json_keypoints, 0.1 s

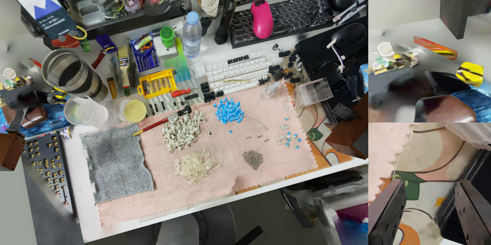R 414 -432 107, 20 1 -98, 77 -63 15, 27. L 421 465 130, 93 0 -36, -1 -100 -3, 84. Camera 322 -42 694, 14 2 -99, 1 -100 -2
{"right": {"points": [389.8, -433.2, 224.9, 395.9, -417.6, 103.7, 432.2, -447.3, 111.0]}, "left": {"points": [309.1, 465.3, 173.0, 420.4, 413.4, 127.8, 421.6, 517.3, 131.2]}}

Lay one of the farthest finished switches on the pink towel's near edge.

{"right": {"points": [393.5, -386.8, 207.3, 390.9, -376.2, 85.8, 429.8, -395.4, 91.2]}, "left": {"points": [310.7, 466.6, 174.6, 421.9, 414.7, 129.6, 423.2, 518.5, 132.9]}}
